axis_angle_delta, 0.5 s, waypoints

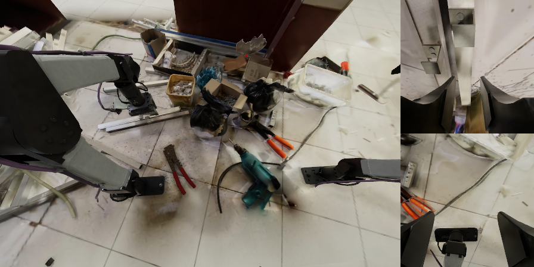R 273 -450 316, 48 -2 -87, -1 -100 1, 87. L 339 361 38, -1 0 -100, 97 23 -1, 34. Camera 30 165 526, 35 -4 -94, -6 -100 3

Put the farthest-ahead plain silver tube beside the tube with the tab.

left position: -1.0 -0.6 -2.7; rotation: -0.42 0.91 -0.02 2.7; gripper: 3.3
